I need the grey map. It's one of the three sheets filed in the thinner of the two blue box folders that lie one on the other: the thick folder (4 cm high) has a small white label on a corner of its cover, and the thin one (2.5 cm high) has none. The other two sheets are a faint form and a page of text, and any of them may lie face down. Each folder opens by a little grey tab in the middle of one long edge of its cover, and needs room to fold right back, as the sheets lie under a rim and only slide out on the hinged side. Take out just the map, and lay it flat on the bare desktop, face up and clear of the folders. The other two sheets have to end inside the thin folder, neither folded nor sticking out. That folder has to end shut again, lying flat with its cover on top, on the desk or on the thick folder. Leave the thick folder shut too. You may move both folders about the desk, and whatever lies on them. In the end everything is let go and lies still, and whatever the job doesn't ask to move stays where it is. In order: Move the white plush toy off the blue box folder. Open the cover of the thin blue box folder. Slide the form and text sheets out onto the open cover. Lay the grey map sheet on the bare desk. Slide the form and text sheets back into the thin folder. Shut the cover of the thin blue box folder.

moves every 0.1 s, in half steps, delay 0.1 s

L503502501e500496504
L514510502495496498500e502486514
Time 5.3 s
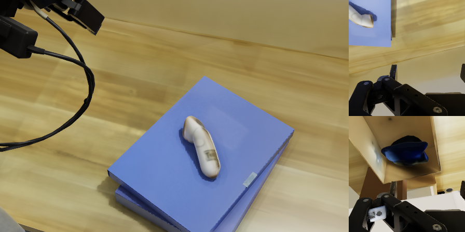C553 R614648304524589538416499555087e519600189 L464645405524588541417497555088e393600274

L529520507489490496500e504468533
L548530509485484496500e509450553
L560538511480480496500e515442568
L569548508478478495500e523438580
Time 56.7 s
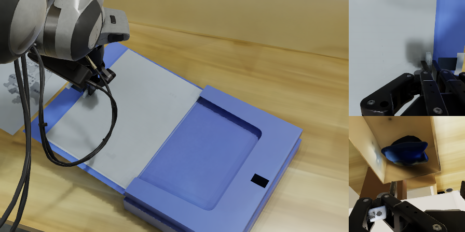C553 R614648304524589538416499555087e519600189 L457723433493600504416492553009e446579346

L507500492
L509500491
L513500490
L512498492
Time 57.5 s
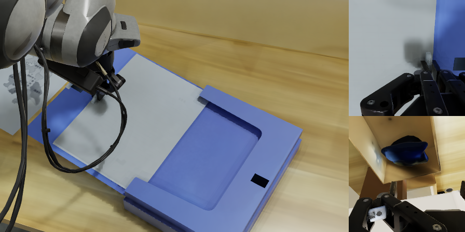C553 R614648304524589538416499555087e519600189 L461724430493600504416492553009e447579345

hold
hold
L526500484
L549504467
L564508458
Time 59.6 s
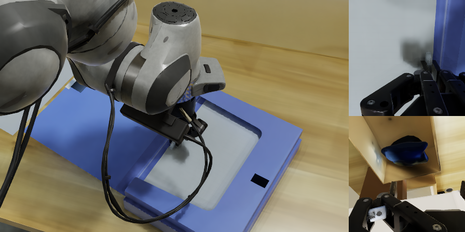C553 R614648304524589538416499555087e519600189 L503728403500600499415501553013e455580338

L500500500499502498495
L502500499499502498490
L502500499500500500493
hold
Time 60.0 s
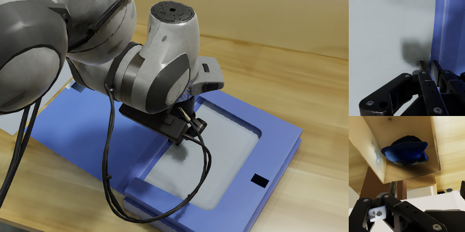C553 R614648304524589538416499555087e519600189 L503728404501600499416502554013e455580339

hold
hold
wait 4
L498496501500500500509
L498494501500500500509
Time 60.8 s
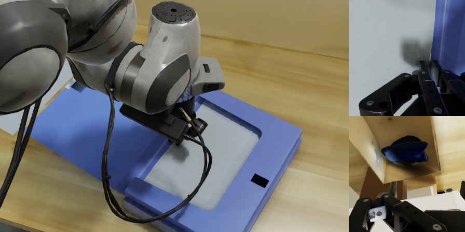C553 R614648304524589538416499555087e519600189 L503728404501600499416501554014e454579339

L491452504498500496511
L484414507496500495505
L458426519491500489511
L438470532489500485506
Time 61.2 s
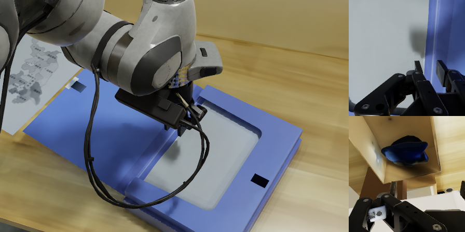C553 R614648304524589538416499555087e519600189 L500715406505600496416507553027e442576339

L436504538491500484505
L448498534491500484505
L445488538488500483506
L440490538487500482505
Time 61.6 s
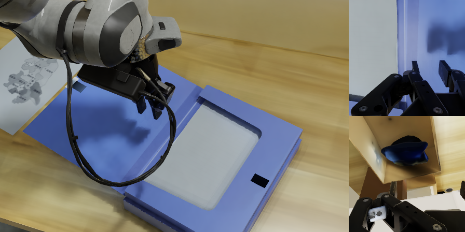C553 R614648304524589538416499555087e519600189 L489715413515598490417518552036e434575341

L468494521492500488500
L468498521493502490506
L459496527492502488506
L436492542490500483500
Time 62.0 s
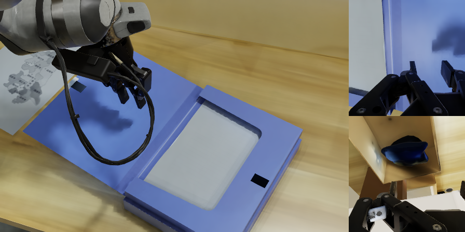C553 R614648304524589538416499555087e519600189 L478714419525595483420531551045e434576343

L460492524492500488500
L469498523493500490500
L460502529491500491500
L436500542489500485500
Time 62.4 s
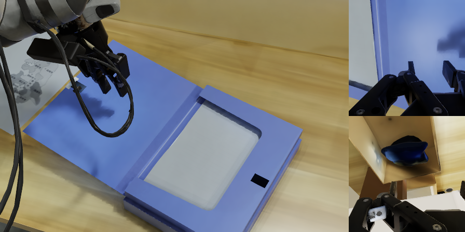C553 R614648304524589538416499555087e519600189 L469713425534591478423541549045e440578346

L463496525493502490500
L469502523496500491505
L459508527494500492505
L438510537492500488500
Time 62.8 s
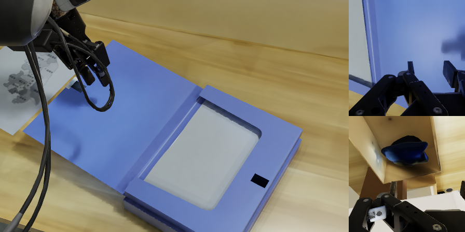C553 R614648304524589538416499555087e519600189 L460713431541588474426548547050e447582353

L464506527494502492500
L480506520495500494500
L479506516496500495500
L467506519495500494500
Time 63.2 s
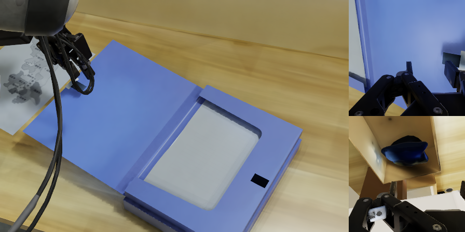C553 R614648304524589538416499555087e519600189 L454714435545585471429553545050e451586361

L477504517
L488506512498500496500
L489506509
L485504507497500497500
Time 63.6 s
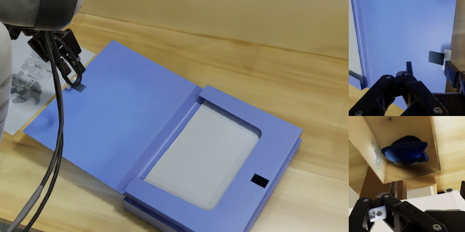C553 R614648304524589538416499555087e519600189 L449715438547583469430556545050e451590367

L486502508
L488504508497500497500
L488504508
L494502505
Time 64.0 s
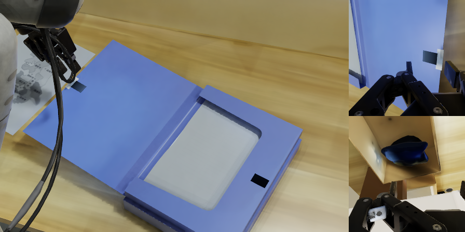C553 R614648304524589538416499555087e519600189 L446715440549581468431558543050e451592370

hold
hold
hold
hold
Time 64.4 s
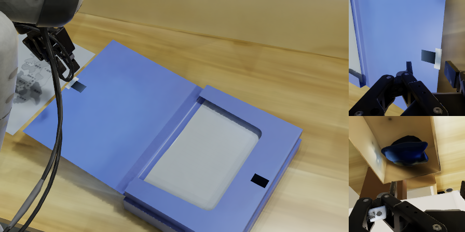C553 R614648304524589538416499555087e519600189 L446715440549581468432559543050e451593371

hold
L503524497
L508546494
L517552490
L524538489
L525510487
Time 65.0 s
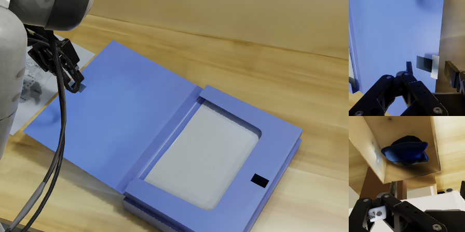C553 R614648304524589538416499555087e519600189 L448723439549581467431559543050e453595373

L521500484
L517470488
L512448492
L511428491
